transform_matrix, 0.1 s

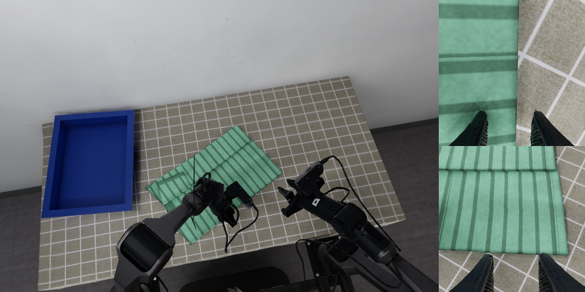R 204 -184 179, 62 34 -70, 49 -87 1, 28. L 191 -2 21, -15 -17 -97, -89 -41 21, 27. Camera 23 50 1036, 37 -8 -93, -20 -98 0
right matrix: 0.611 0.486 0.624 0.204 0.346 -0.874 0.342 -0.184 0.712 0.007 -0.703 0.179; gripper: 0.028
left matrix: 0.439 -0.886 -0.148 0.191 -0.894 -0.415 -0.169 -0.002 0.089 0.206 -0.974 0.021; gripper: 0.027

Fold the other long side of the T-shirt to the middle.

right matrix: 0.612 0.486 0.624 0.204 0.346 -0.874 0.342 -0.184 0.712 0.006 -0.703 0.179
left matrix: 0.439 -0.886 -0.149 0.190 -0.894 -0.414 -0.168 -0.003 0.087 0.207 -0.974 0.014; gripper: 0.028
